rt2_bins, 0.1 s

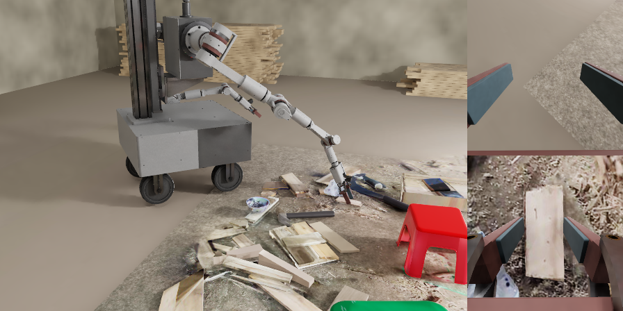R 703 -537 19, 29 -36 -89, -79 -62 0, 51. L 644 395 235, 75 1 -66, 0 -100 -2, 78. Base. Camera -609 -2113 972, 37 86 -34, 92 -40 0

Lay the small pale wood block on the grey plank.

0 134 124 139 126 129 130 143 127 129 131 128 129 129 0 128 128 128
